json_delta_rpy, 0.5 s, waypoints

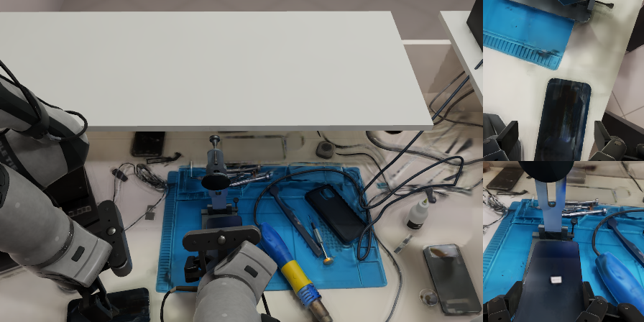R 356 30 54, 75 3 -66, 8 -100 4, 73. L 269 234 74, 7 -20 -98, -94 -34 0, 87. Camera -62 1 838, 64 0 -77, 0 -100 0

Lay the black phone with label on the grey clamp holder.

{"right": {"position": {"x": -2.4, "y": 9.7, "z": -9.9}, "rotation": {"roll": 2.8, "pitch": -6.9, "yaw": -1.7}, "grip": 0.38}, "left": {"position": {"x": 0.0, "y": -0.1, "z": 0.0}}}
